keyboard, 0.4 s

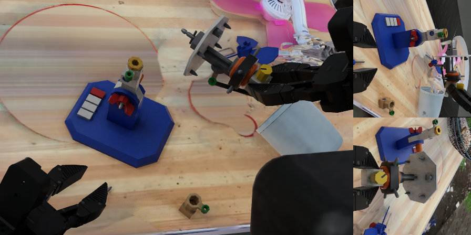R 292 670 496, -56 73 39, 57 0 82, 30. L 17 738 315, 51 53 68, 79 1 -61, 37. Camera 850, 18 84 51, 98 -21 0

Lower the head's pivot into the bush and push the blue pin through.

R> x12 L> a3 f50 s9 i2 l1
